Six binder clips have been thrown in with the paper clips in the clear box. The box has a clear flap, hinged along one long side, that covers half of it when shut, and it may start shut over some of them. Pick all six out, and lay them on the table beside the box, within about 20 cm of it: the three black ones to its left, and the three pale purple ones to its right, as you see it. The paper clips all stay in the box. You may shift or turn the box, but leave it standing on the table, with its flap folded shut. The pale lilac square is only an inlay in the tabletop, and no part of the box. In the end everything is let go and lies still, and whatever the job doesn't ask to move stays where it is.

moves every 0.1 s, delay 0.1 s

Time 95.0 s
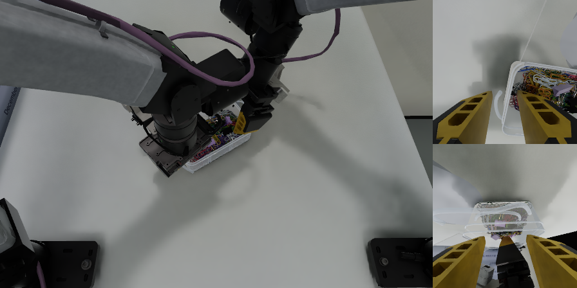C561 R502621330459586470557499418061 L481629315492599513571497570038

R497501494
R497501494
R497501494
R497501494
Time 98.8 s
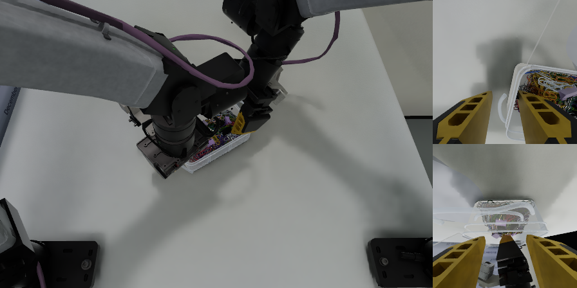C561 R501621330455584470557501418061 L479629314490599512571499570038

R506527498501498494500 L494484496
R506528498501499494500 L494485496
R506528498501498494500 L494486496500500500500
R507528498501498494500 L494487496
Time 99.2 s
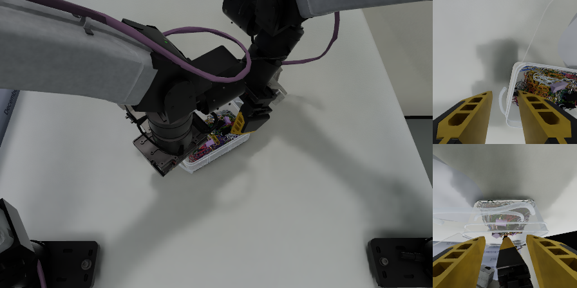C561 R501621330454583470557501418061 L479627314491599513571497570038

R507528498501499493500 L494488497
R507528498501499493500 L494490497
R508528498501499493500 L495492496
R508528498501498493500 L495492496
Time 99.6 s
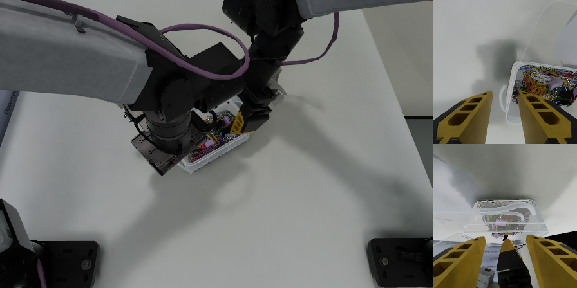C561 R500621330453583470557502418061 L479625314492599514571496570038

R508528498501498493500 L495492496
R508528498501499492500 L495493497
R508528498501499492500 L495495497
R509529498501499492500 L496498497
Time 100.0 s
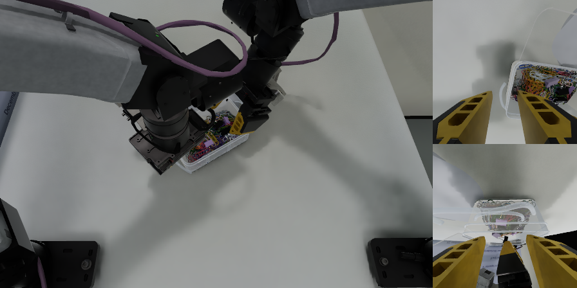C561 R500621329453583469557502418061 L479624314493599514571495570038

R509529498501498492500 L497499497
R509529498501498492500 L497500498
R510529499502498491500 L497500498
R510529499502498491500 L498501499
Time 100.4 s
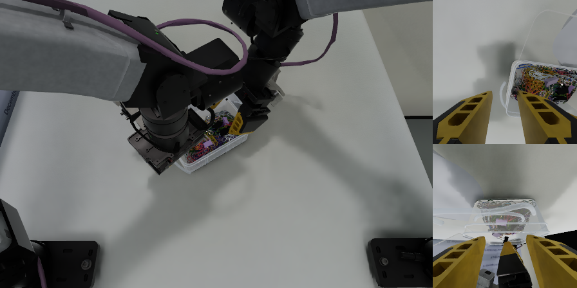C561 R500621329452582469557502418061 L479623314492599514572496570038

R511529499502498491500 L498501499
R511529499502498491500 L498501499
R511529499502498491500 L498501499
R511529499502498490500
R511529499502498490500
R511529499502498490500
R511529499502498490500
R511529499502498490500
R511529499502498490500
R511529499502498490500
R511529499502498490500
R511529499502498490500
R511529499502499490500
R511529499502498490500 L499500499500500500494
R511529499502498490500 L499500499500500500494
R512529499502499490500 L499500499500500500490
R513528499502499490500 L499499499500500499493
